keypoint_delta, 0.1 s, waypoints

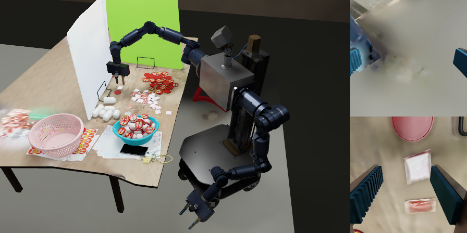R -412 1204 1778, 0 100 0, -95 0 32, 46. L 60 1464 808, -63 69 -36, -49 1 87, 92. Base. Head -52 41. Camera 1266, 0 66 76, 100 0 0

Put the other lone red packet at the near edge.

R518507431497500507501500490 L500500500502500496497500504 E501499
